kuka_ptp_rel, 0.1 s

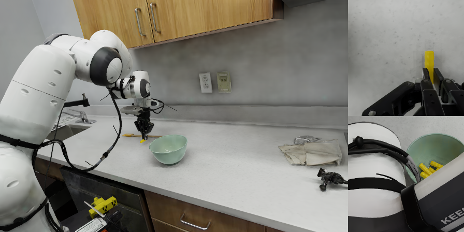R joints 3 40 40 -96 -22 117 34, 503 388 40, -19 -2 -98, -27 96 3, 12. Camera 118 -556 467, 50 80 -32, 80 -57 -17

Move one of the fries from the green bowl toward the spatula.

PTP_REL {A1 -0.16, A2 0.03, A3 0.09, A4 -0.06, A5 0.19, A6 0.08, A7 -0.18}
GRIP(30.0)
